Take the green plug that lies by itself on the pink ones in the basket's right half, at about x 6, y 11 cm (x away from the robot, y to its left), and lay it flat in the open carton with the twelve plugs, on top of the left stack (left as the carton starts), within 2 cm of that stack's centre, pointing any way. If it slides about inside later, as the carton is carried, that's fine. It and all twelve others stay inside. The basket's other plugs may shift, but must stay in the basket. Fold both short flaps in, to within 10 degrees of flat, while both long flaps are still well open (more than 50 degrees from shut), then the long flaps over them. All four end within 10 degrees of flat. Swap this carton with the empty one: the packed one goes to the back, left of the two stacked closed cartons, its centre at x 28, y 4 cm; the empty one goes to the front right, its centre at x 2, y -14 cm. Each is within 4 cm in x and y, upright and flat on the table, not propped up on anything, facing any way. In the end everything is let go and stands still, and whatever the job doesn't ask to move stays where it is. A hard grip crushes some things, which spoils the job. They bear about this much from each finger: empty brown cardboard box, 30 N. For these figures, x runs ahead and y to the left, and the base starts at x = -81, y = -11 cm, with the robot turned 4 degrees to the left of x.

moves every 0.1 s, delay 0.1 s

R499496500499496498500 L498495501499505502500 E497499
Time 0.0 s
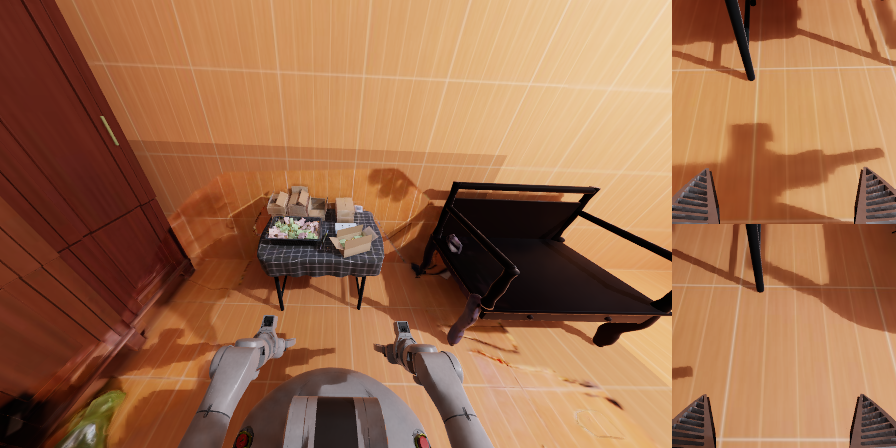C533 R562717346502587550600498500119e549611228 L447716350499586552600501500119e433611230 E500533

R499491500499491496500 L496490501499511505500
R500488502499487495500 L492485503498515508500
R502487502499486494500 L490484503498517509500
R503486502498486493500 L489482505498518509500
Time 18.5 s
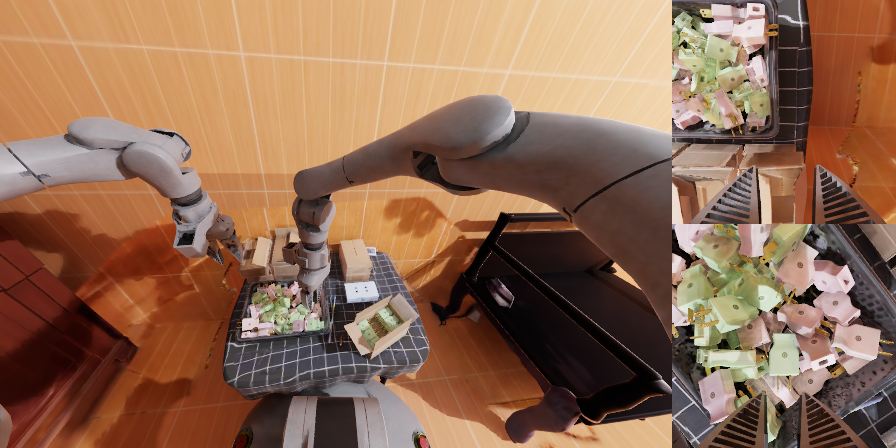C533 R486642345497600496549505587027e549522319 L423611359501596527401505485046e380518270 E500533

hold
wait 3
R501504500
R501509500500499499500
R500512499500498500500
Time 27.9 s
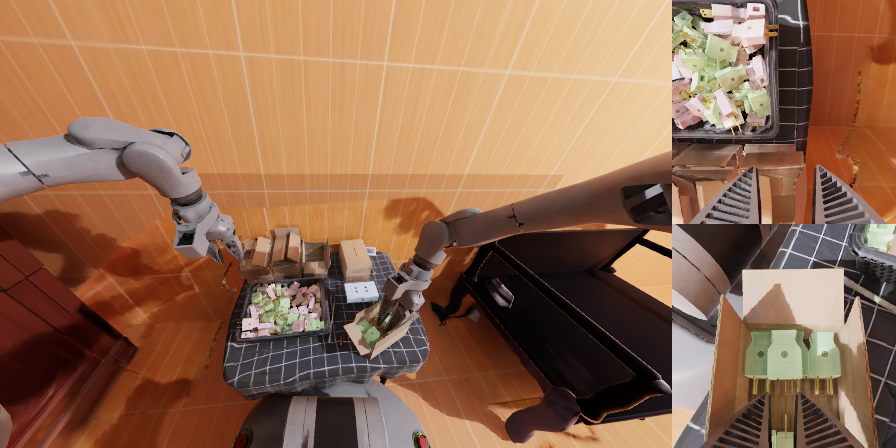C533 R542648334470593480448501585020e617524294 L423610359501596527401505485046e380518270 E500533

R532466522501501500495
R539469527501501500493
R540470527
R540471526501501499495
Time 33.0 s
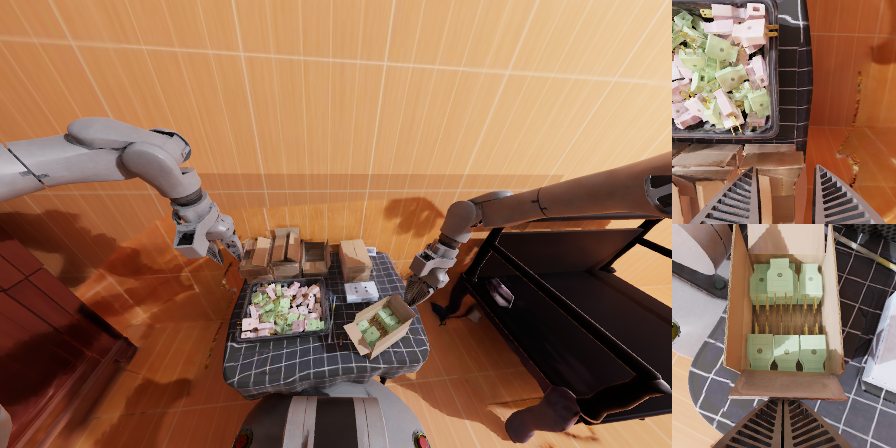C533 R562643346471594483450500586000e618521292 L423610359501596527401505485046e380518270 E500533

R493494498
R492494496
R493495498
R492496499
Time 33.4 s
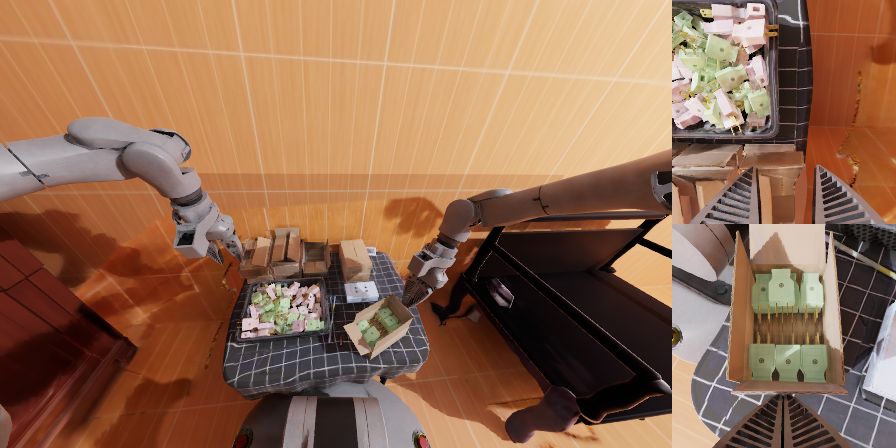C533 R560642345471594482449501586000e618520292 L423610359501596527401505485046e380518270 E500533

R490496497
R491496498
R492497498
R490498497
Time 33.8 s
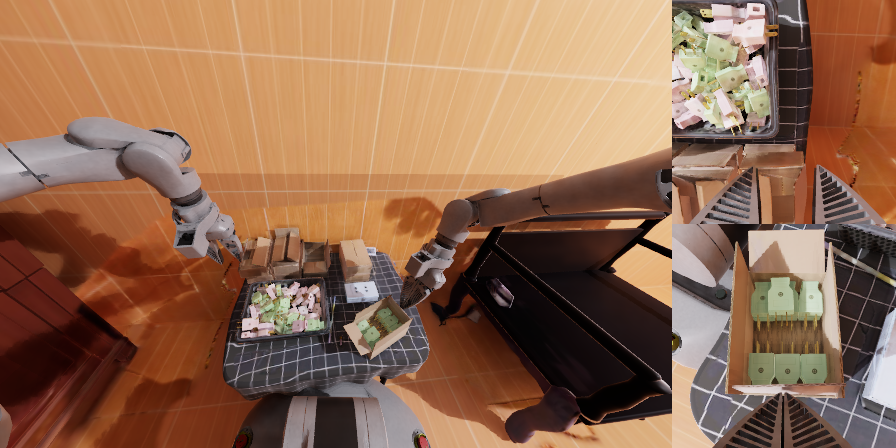C533 R558642343471594483450501586000e618519292 L423610359501596527401505485046e380518270 E500533

R492498498
R492499498
R491500497
R492499498
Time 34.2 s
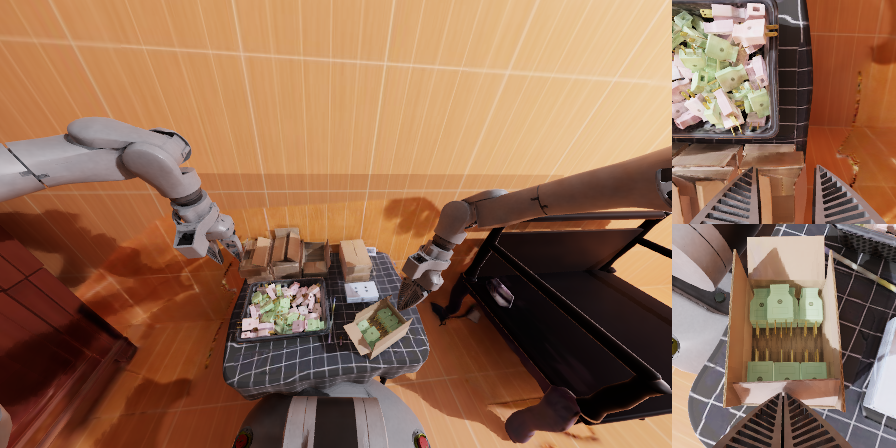C533 R556642342471594483450500586000e618519292 L423610359501596527401505485046e380518270 E500533

R492500498
R491501497
R492501497
R492501497
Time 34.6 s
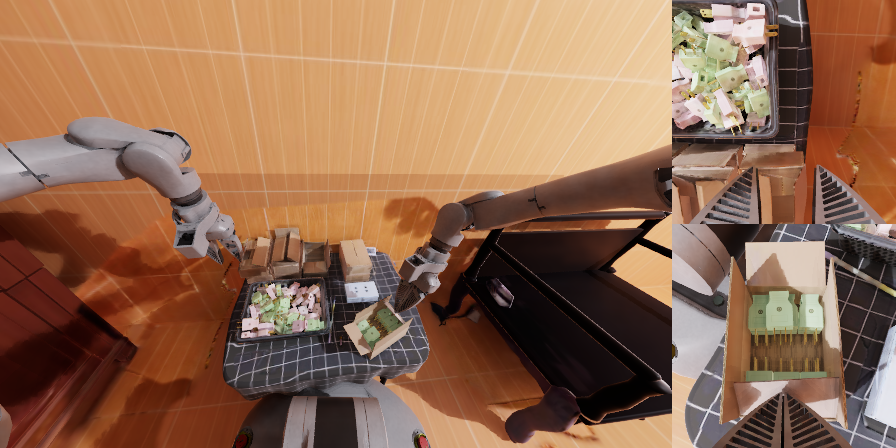C533 R553643341471594483450500586000e618519293 L423610359501596527401505485046e380518270 E500533

R490502496
R492501496
R491501496
R490501496
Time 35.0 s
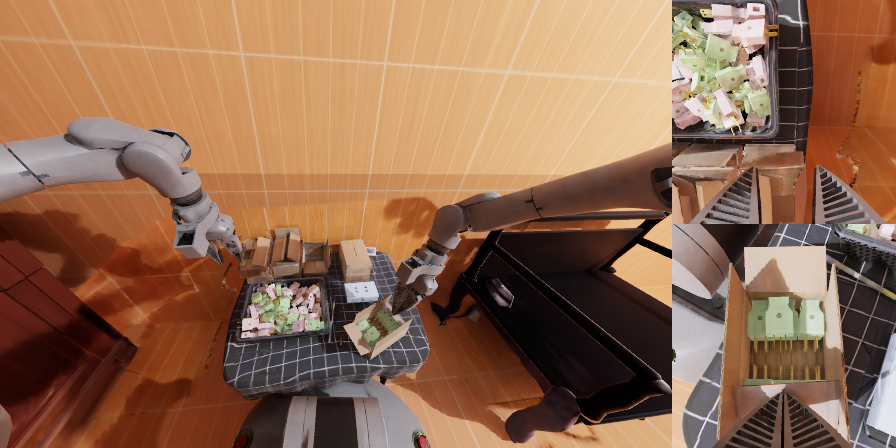C533 R551644340471594483450500586000e617519293 L423610359501596527401505485046e380518270 E500533

R491500496
R491501496
R489502496
R491501497
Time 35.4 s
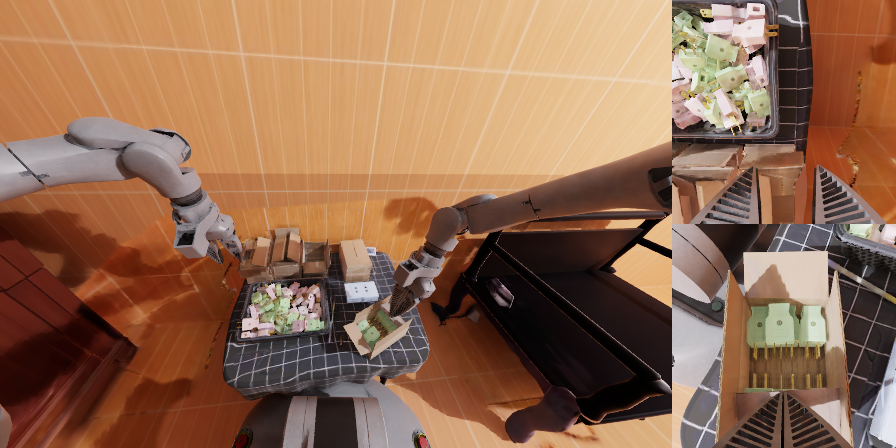C533 R549645338471594483450500587000e617519294 L423610359501596527401505485046e380518270 E500533

R493503499
R493505500
R495505500
R496502500
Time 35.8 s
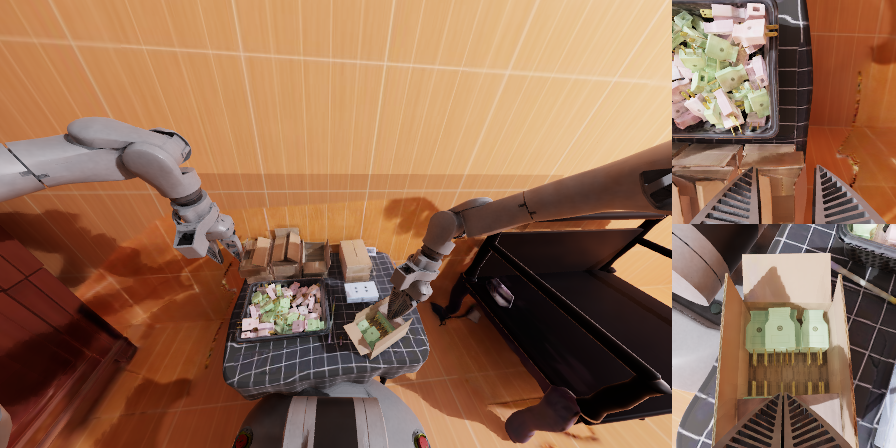C533 R547647337471594483450501587000e616519295 L423610359501596527401505485046e380518270 E500533

R496501501
R496501501
R497501501
R500500500
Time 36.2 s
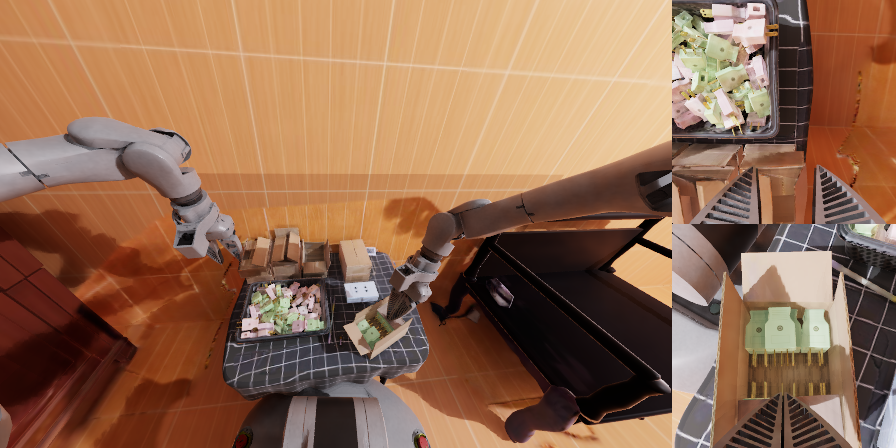C533 R547648337471594483450501587000e616520295 L423610359501596527401505485046e380518270 E500533

hold
hold
hold
R499486500
R499472500
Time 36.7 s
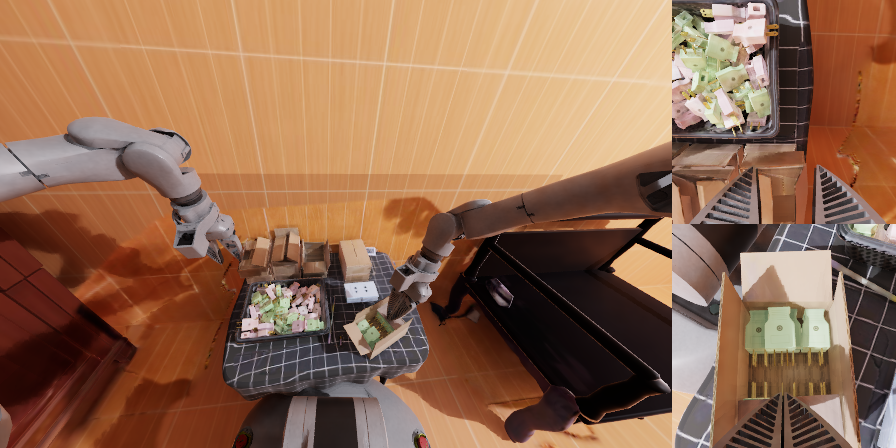C533 R547647337471594482450501587000e616518294 L423610359501596527401505485046e380518270 E500533

R499463502
R499462503
R499476503
R498490502
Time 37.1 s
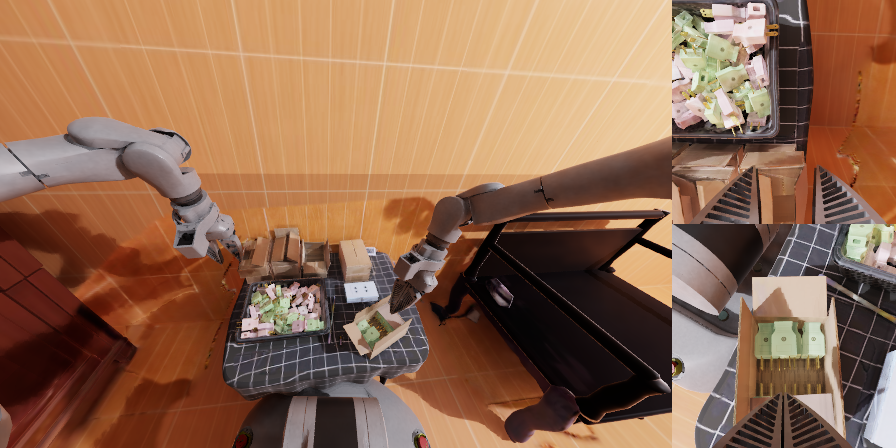C533 R548636337471594483450500586000e618514291 L423610359501596527401505485046e380518270 E500533

R499497500
R499498499
R499498500
R498498500
R499498500
hold
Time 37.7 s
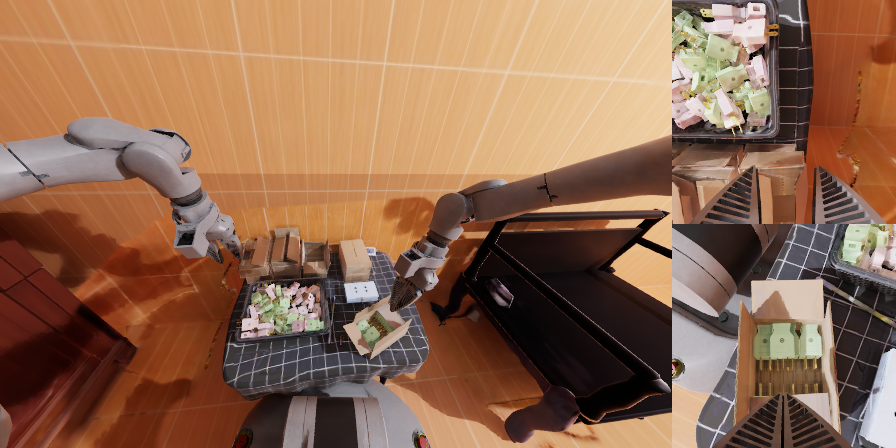C533 R547635337471594483450500587000e618513291 L423610359501596527401505485046e380518270 E500533

hold
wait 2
R495499502e497498504
R484496508501502499500e491494510
R469494517504503498500e481488519
